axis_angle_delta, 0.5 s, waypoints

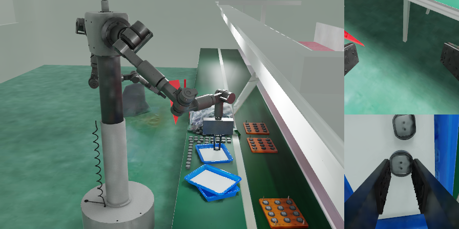R 431 -542 41, 0 -1 -100, 85 -52 0, 23. L 560 423 79, 76 1 -65, 1 -100 0, 94. Base. Camera -592 -1919 861, 44 83 -34, 88 -47 0

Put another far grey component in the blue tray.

right position: -0.5 -0.6 -1.4; rotation: 0.35 -0.79 0.51 0.8; gripper: 1.6
left position: 0.0 0.0 0.0; rotation: -0.42 -0.90 -0.13 0.1
base: 0.0 0.0 0.0
